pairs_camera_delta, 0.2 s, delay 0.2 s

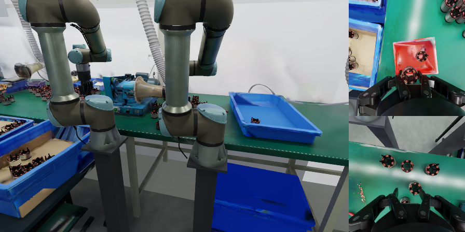R 21 -25 1171, 0 92 40, -99 -5 11, 68. L -558 -123 1302, 0 92 39, 8 -39 92, 49. Camera 519, 0 -92 -40

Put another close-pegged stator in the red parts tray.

R: position x=-27 y=+1 z=+7 rotation rx=-0.1 ry=+0.1 rz=+0.0 grip=-1 | L: position x=-15 y=-6 z=+21 rotation rx=-0.1 ry=+6.9 rz=+2.9 grip=-12
